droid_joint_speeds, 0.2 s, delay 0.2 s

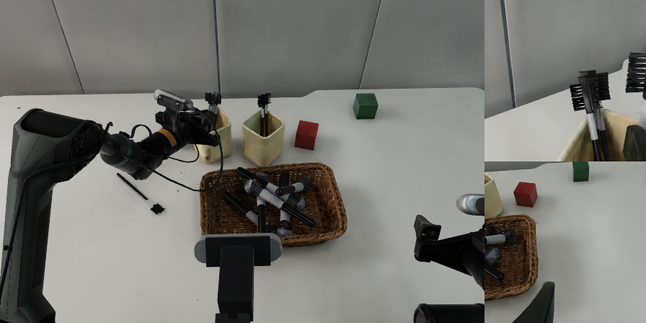R joints 0 -1 -30 -2 64 3, 108 -320 288, 86 -4 -51, -7 -100 -5, 101. L joints -19 130 -66 22 -49 -16, 515 62 135, 79 -57 -22, -57 -82 7, 4. Camera -240 -1 834, 66 -2 -75, -3 -100 0

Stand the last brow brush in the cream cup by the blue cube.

[0.00, 0.00, 0.00, 0.00, 0.00, 0.00, 0.00, 0.00, -0.05, 0.06, 0.00, -0.02, 0.01, 0.68]
